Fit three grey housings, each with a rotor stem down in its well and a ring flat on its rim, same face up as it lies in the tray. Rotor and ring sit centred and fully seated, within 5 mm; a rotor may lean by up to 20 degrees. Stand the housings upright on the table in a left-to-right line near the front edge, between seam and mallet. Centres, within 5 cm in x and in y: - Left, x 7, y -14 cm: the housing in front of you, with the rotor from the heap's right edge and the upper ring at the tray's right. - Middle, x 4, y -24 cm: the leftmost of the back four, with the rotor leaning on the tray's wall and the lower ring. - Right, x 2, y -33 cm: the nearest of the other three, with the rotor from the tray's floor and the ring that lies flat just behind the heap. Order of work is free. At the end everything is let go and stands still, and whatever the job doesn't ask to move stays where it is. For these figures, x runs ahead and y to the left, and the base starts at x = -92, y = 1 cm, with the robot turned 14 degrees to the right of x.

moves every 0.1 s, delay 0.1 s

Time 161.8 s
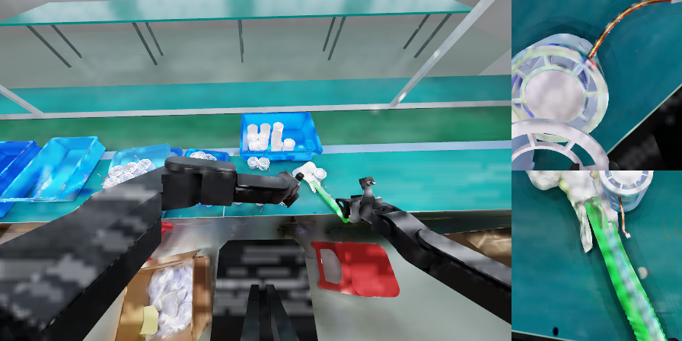C560 R580628297488577563598501518058e636561219 L526650303502600503567500426012e455573299

L506510505500497502500
L503510503499497502500
L501511503499497502500
L503510504500497502500
L504509502500497501500
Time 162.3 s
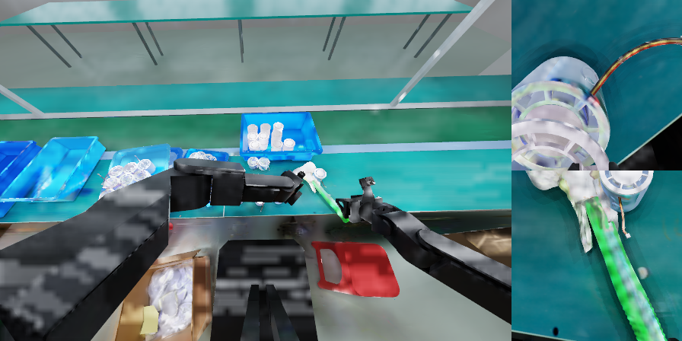C560 R580628297488577563598501518058e636561219 L529653306500600503571502429012e460574298

L503509502
L501508502499498502500
L500507502
L502505502500498501500
L501505500
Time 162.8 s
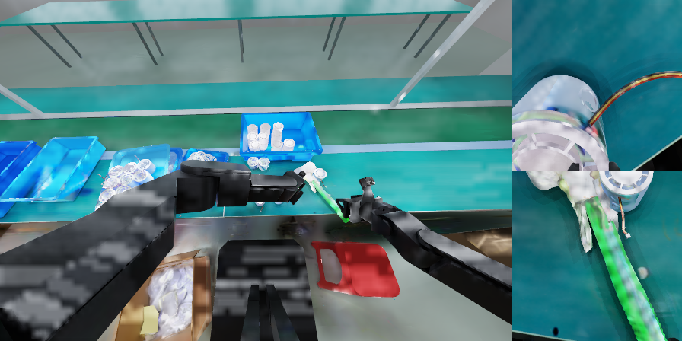C560 R580628297488577563598501518058e636561219 L531656307499600503572503431012e463575297

L500505499
L499504498
L499502499
L499502498
L499502498
L499502498
L499502499
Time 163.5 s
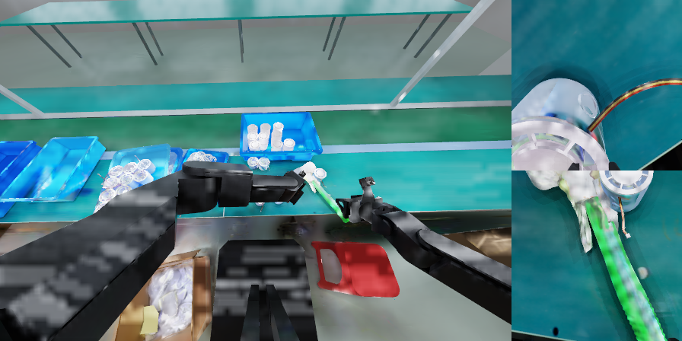C560 R580628297488577563598501518058e636561219 L531656308498600502573503432012e464575297

hold
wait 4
L499500501
L500500501500500500514
L500500501500500500510
L499500501500500500506
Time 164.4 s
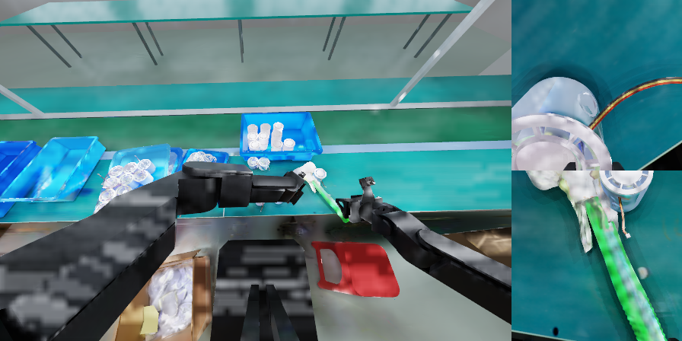C560 R580628297488577563598501518058e636561219 L531657307498600502573503432019e464576297

hold
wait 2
L500491500
L501481500
L498468499
L494458502502500498500
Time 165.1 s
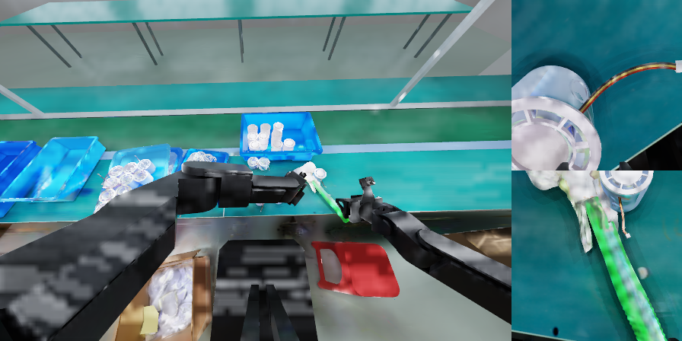C560 R580628297488577563598501518058e636561219 L531654305498600500574502433022e463575297

L481464503508496495508
L473473500513493492508
L468480491511493491513
L468482486510494491509
L480489486505497494505
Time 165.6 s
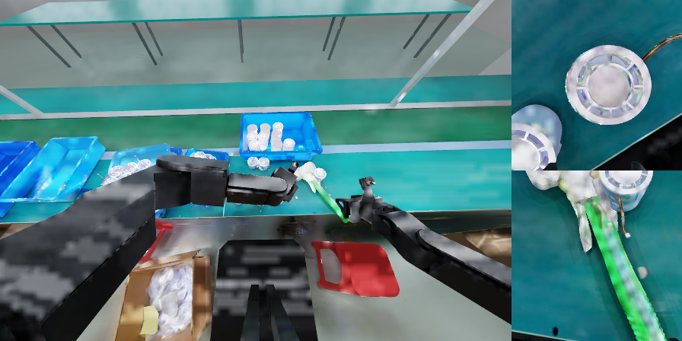C560 R580628297488577563598501518058e636561219 L521639307506598518582506443035e449573299

L479489487506497494508
L473485491510494493508
L474491487505496496505
L476492488505497496509
L479489491508496495508e474510482
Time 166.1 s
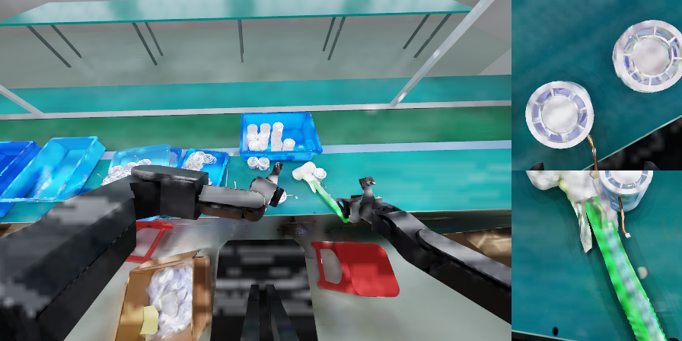C560 R580628297488577563598501518058e636561219 L510632305513594533588504453046e435575294

L476491486505496495500e471511479
L482499488501497497500
L488495495503498497508
L489492498504497497508
L485494495503497498505
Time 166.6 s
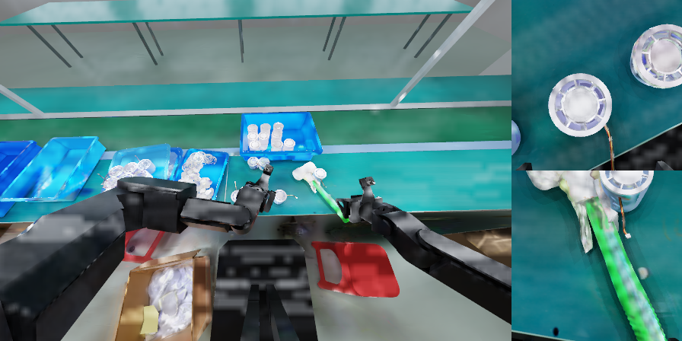C560 R580628297488577563598501518058e636561219 L504629302518589542591502458057e427579287

L487495496503498498500e485507485
L490497496502498498500e486508483
L489499494501497499500
L489497497502498499500
L490496497502499499500e487504487
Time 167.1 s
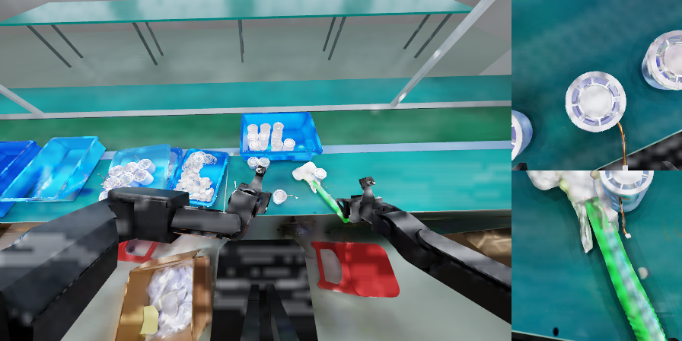C560 R580628297488577563598501518058e636561219 L500626301519586548593501462059e423581282

L490499496e488506485
L493501496
L495500499
L496499500
L496499500
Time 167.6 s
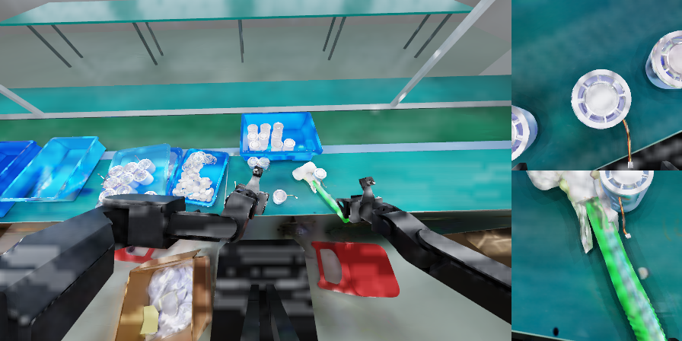C560 R580628297488577563598501518058e636561219 L498626300519585549593500463059e420583279

L497500500
hold
hold
hold
hold
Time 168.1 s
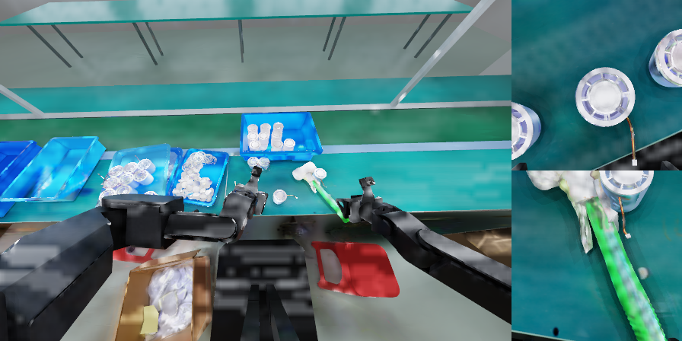C560 R580628297488577563598501518058e636561219 L497626300519585549593501463059e419582279

hold
hold
hold
hold
hold
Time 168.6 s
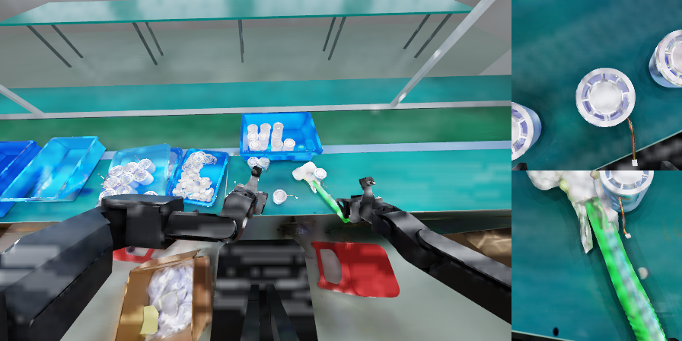C560 R580628297488577563598501518058e636561219 L497626300519585549593501463059e419583279

hold
hold
hold
hold
hold
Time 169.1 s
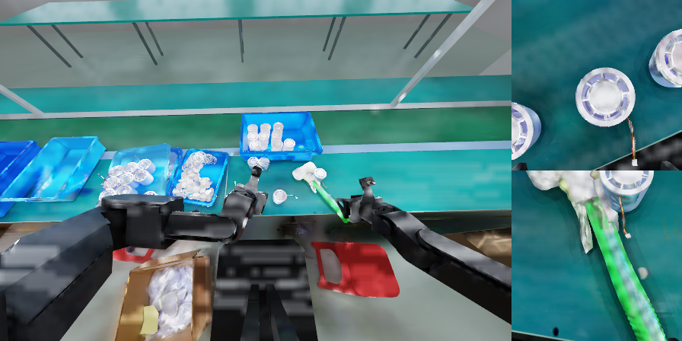C560 R580628297488577563598501518058e636561219 L497626300519585549593501463059e419583279

done
